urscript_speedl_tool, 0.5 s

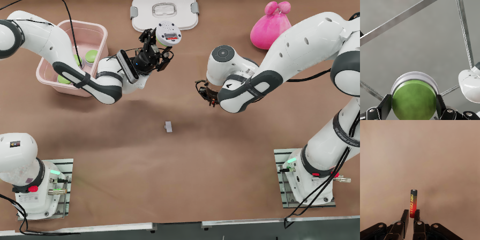R 129 1127 548, -1 100 0, 93 1 -36, 9. L -58 782 614, 50 -86 3, 49 26 -83, 67. Camera 1195, -1 92 39, 100 1 0

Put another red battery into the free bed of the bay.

speedl(in_tool([0.004, -0.081, -0.247, 0.48, -0.15, 0.45]), a=5) # right
rq_move(255) # right
speedl(in_tool([0.000, 0.000, 0.000, -0.01, -0.01, -0.11]), a=5) # left
rq_move(172) # left
